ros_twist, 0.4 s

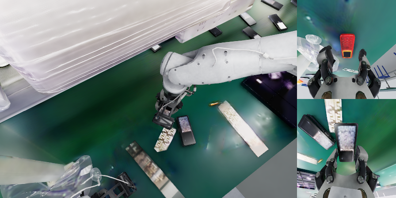R 462 -67 91, -10 14 -99, 84 54 0, 54. L 280 299 60, 0 0 -100, -99 -13 0, 77. Camera 294 127 753, 34 -22 -92, -53 -85 0

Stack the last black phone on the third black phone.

right_twist: {linear: {x: -0.074, y: -0.022, z: -0.002}, angular: {x: 0.04, y: 0.01, z: 0.45}}
right_gripper: {position: 0.013}
left_twist: {linear: {x: 0.000, y: 0.000, z: 0.000}, angular: {x: 0.00, y: 0.00, z: 0.00}}
left_gripper: {position: 0.078}
